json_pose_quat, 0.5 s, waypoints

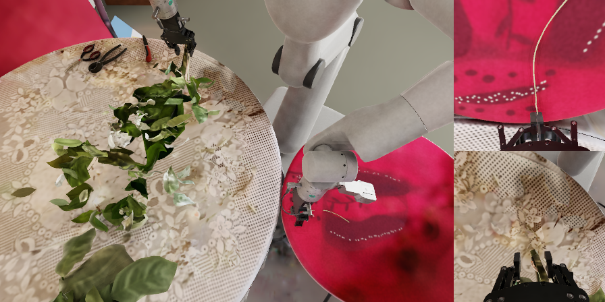R 290 -223 195, -14 3 -99, -35 93 7, 33. L 450 253 20, 5 -10 -99, 79 61 -2, 0. Camera 739 307 801, -37 -34 -87, -59 80 -6
{"right": {"position": [0.290, -0.223, 0.195], "rotation": [0.066, 0.179, -0.981, -0.026], "gripper": 0.033}, "left": {"position": [0.450, 0.253, 0.020], "rotation": [0.047, 0.439, 0.897, -0.034], "gripper": 0.000}}

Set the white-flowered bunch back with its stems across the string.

{"right": {"position": [0.299, -0.237, 0.212], "rotation": [0.073, 0.189, -0.979, -0.026], "gripper": 0.000}, "left": {"position": [0.424, 0.226, 0.023], "rotation": [0.058, 0.521, 0.851, -0.037]}}
